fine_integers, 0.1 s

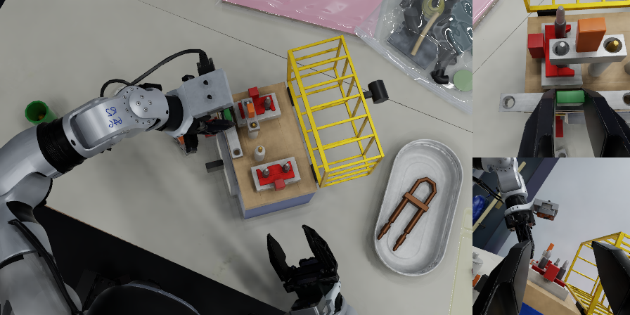R 216 -85 158, 47 68 56, 47 -74 49, 49. L 352 60 134, 43 -59 -68, -81 -59 0, 20. Camera 101 -53 940, 24 9 -97, 37 -93 0
21592,-8503,15820,-9374,-9671,-25195,4932,35226,6011,13408,23060,-11755,10035,1980

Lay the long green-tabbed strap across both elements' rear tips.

21588,-8494,15820,-9387,-9691,-25186,5066,35247,5927,15749,22995,-11730,10039,0
